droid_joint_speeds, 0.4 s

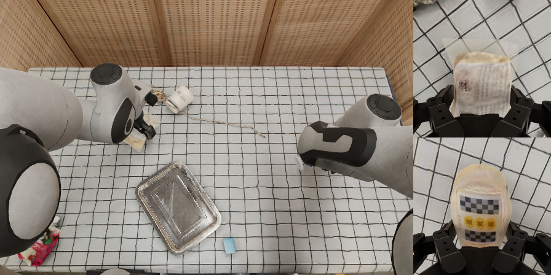R joints -3 11 -8 -148 4 158 8, 435 -340 68, 0 0 -100, -93 -37 0, 68. L joints 5 19 -5 -139 5 158 -20, 493 249 49, 1 1 -100, -49 -87 -2, 75. Camera 152 0 874, 37 3 -93, 7 -100 0

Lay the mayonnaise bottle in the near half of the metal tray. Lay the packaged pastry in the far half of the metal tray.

[0.00, 0.00, 0.00, 0.00, 0.00, 0.00, 0.00, 0.66, 0.00, -0.03, 0.00, -0.01, -0.01, -0.02, 0.00, 0.12]
